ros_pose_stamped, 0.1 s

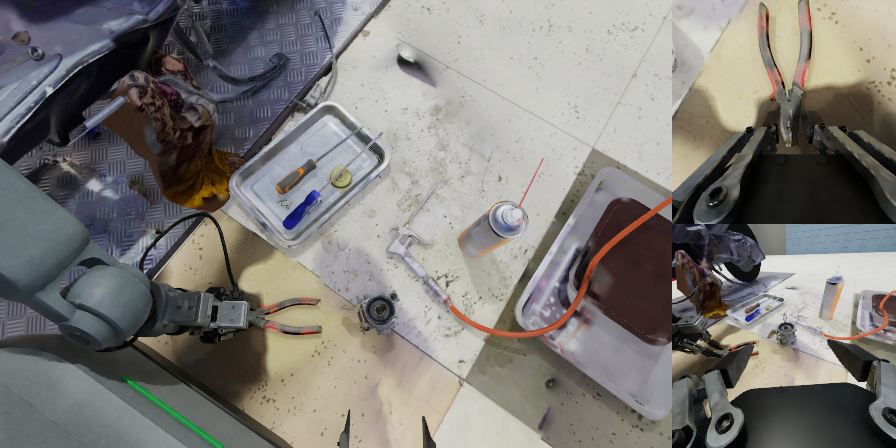R 172 -247 179, 82 39 -42, 43 -90 0, 101. L 172 25 12, 19 -34 -92, -87 -49 0, 26. Camera 220 -132 750, 26 14 -96, 50 -87 1
right_pose: {position: {x: 0.1717, y: -0.2465, z: 0.1785}, orientation: {x: -0.823, y: -0.184, z: -0.524, w: 0.120}}
right_gripper: {position: 0.1014}
left_pose: {position: {x: 0.1721, y: 0.0252, z: 0.0121}, orientation: {x: 0.845, y: -0.496, z: 0.173, w: 0.100}}
left_gripper: {position: 0.0264}

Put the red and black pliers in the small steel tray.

right_pose: {position: {x: 0.1717, y: -0.2466, z: 0.1786}, orientation: {x: -0.823, y: -0.184, z: -0.524, w: 0.120}}
left_gripper: {position: 0.0000}
